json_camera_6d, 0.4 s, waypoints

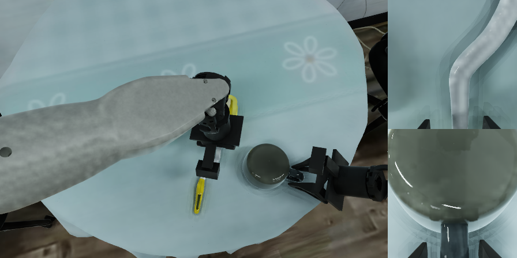R 227 106 556, -62 7 78, 35 -86 36, 37. L 63 32 594, 19 39 90, -96 -13 26, 36. Camera 588, -1 -39 -92
{"right": {"position": [0.227, 0.106, 0.556], "rotation": [-0.699, -0.497, -0.514, 0.350, -0.864, 0.361], "gripper": 0.037}, "left": {"position": [0.063, 0.032, 0.594], "rotation": [-0.213, 0.911, -0.352, -0.958, -0.125, 0.256], "gripper": 0.036}}

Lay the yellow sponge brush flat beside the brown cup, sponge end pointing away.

{"right": {"position": [0.280, 0.102, 0.499], "rotation": [-0.704, -0.499, -0.505, 0.352, -0.863, 0.362], "gripper": 0.038}, "left": {"position": [0.033, 0.005, 0.539], "rotation": [-0.170, 0.920, -0.354, -0.968, -0.087, 0.237], "gripper": 0.038}}
